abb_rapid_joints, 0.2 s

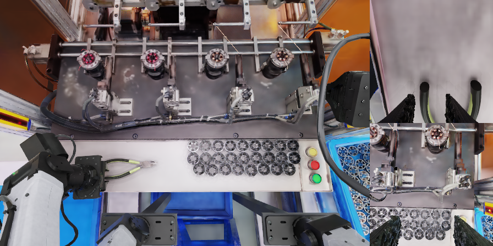R joints 16 78 100 -84 7 13, 275 -163 320, 48 2 -88, 2 -100 -1, 49. L joints 40 77 37 -53 4 -54, 141 324 29, 0 -10 -100, 100 6 -1, 29. Camera 151 86 636, 23 1 -97, 0 -100 -2
T_ROB_R: MoveAbsJ [15.8,77.6,100.4,-84.4,7.0,13.1], vmax, fine, tool0;
T_ROB_R: g_MoveTo 49.1;
T_ROB_L: MoveAbsJ [39.7,77.2,37.1,-53.0,3.9,-54.2], vmax, fine, tool0;
T_ROB_L: g_MoveTo 28.9;

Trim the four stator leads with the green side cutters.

T_ROB_R: g_MoveTo 49.6;
T_ROB_L: MoveAbsJ [39.5,72.9,44.8,-66.0,4.2,-54.3], vmax, fine, tool0;
T_ROB_L: g_MoveTo 32.6;
